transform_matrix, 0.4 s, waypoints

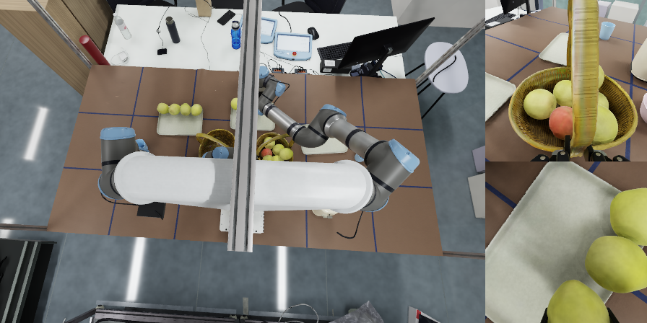R 710 -76 58, -7 -2 -100, 80 59 -7, 69. L 315 -74 129, 23 -67 -70, -92 -39 7, 22. Camera -171 -12 1587, 29 2 -96, 5 -100 0
right matrix: -0.591 0.804 -0.074 0.710 0.806 0.591 -0.016 -0.076 0.031 -0.069 -0.997 0.058; gripper: 0.069
left matrix: 0.322 -0.918 0.234 0.315 -0.630 -0.392 -0.671 -0.074 0.707 0.069 -0.704 0.129; gripper: 0.022

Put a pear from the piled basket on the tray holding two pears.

right matrix: -0.592 0.802 -0.076 0.708 0.805 0.593 -0.017 -0.073 0.031 -0.071 -0.997 0.040; gripper: 0.087
left matrix: 0.322 -0.918 0.233 0.315 -0.630 -0.391 -0.671 -0.074 0.707 0.069 -0.704 0.129; gripper: 0.000
